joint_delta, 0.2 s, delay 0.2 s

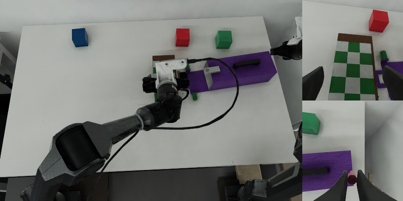R joints -24 103 -82 15 46 -34, 430 -437 161, 49 -5 -87, 2 -100 7, 13. L joints -59 122 -88 60 46 -103, 385 -55 99, 76 -1 -65, 6 -100 7, 88. Camera 0 -1 853, 37 -1 -93, -3 -100 0

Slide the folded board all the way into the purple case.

R463580480538474437487 L500500500500500500501
